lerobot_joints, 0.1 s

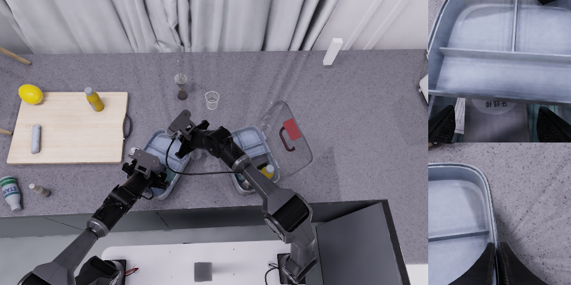R joints 38 111 -98 11 44 -20, 396 55 92, 36 49 -79, 79 -61 -1, 3. L joints -30 73 -44 15 23 -14, 309 146 69, 63 -24 -74, -43 -90 -8, 66. Camera -1 0 1013, 38 -5 -92, -4 -100 4
{"right_j1.pos": 37.8, "right_j2.pos": 110.9, "right_j3.pos": -98.0, "right_j4.pos": 11.0, "right_j5.pos": 43.8, "right_j6.pos": -19.7, "right_grip.pos": 3, "left_j1.pos": -29.9, "left_j2.pos": 73.0, "left_j3.pos": -44.1, "left_j4.pos": 15.1, "left_j5.pos": 23.2, "left_j6.pos": -13.8, "left_grip.pos": 66}

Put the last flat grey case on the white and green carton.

{"right_j1.pos": 37.8, "right_j2.pos": 111.7, "right_j3.pos": -99.4, "right_j4.pos": 10.8, "right_j5.pos": 45.8, "right_j6.pos": -20.3, "right_grip.pos": 0, "left_j1.pos": -29.9, "left_j2.pos": 73.0, "left_j3.pos": -44.1, "left_j4.pos": 15.2, "left_j5.pos": 23.1, "left_j6.pos": -13.8, "left_grip.pos": 73}
